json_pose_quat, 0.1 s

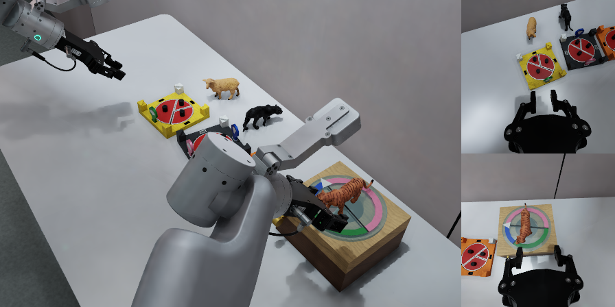R 557 -254 188, 74 0 -67, 0 -100 0, 55. L 479 282 152, 68 -19 -71, -27 -96 0, 25. Camera 203 -529 717, 41 58 -70, 82 -57 0
{"right": {"position": [0.557, -0.254, 0.188], "rotation": [0.000, -0.914, -0.001, -0.405], "gripper": 0.055}, "left": {"position": [0.479, 0.282, 0.152], "rotation": [0.053, 0.916, -0.125, 0.377], "gripper": 0.025}}

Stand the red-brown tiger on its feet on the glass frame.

{"right": {"position": [0.547, -0.257, 0.191], "rotation": [0.003, -0.914, 0.002, -0.406], "gripper": 0.056}, "left": {"position": [0.479, 0.282, 0.153], "rotation": [0.053, 0.916, -0.126, 0.378], "gripper": 0.026}}
